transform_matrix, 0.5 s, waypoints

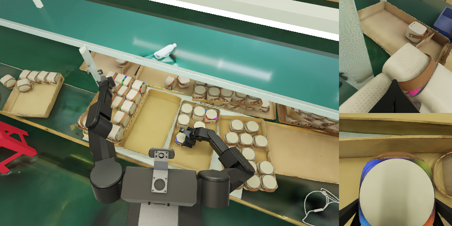R 380 -113 68, 12 53 -84, 98 -22 0, 84. L 739 452 202, 81 24 -54, 38 -91 17, 0. Camera -130 -40 1279, 50 3 -86, 6 -100 0
right matrix: 0.184 0.976 0.121 0.380 0.819 -0.220 0.530 -0.113 0.544 0.002 -0.839 0.068; gripper: 0.084
left matrix: 0.446 0.384 0.808 0.739 0.345 -0.907 0.241 0.452 0.826 0.171 -0.537 0.202; gripper: 0.000

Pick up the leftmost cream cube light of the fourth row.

right matrix: 0.190 0.974 0.123 0.380 0.821 -0.226 0.524 -0.115 0.538 0.001 -0.843 0.072; gripper: 0.100
left matrix: 0.467 0.397 0.791 0.734 0.355 -0.903 0.243 0.455 0.810 0.167 -0.562 0.192
